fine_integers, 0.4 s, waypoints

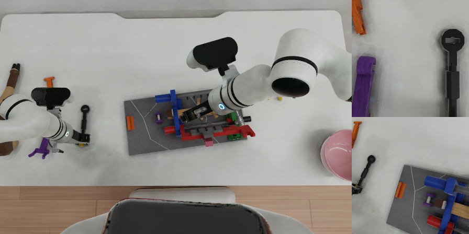R 293 -24 213, 0 40 -92, 44 -82 -36, 30. L 259 313 19, -5 0 -100, -3 -100 0, 20. Camera 145 3 861, 22 1 -98, -2 -100 -2
29253,-2373,21264,-26660,-6091,-1345,2952,25880,31330,1888,-31362,498,716,1990

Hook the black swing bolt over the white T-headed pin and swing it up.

33540,1708,20417,-22655,-8249,-5577,2942,25881,31331,1897,-31352,499,722,0
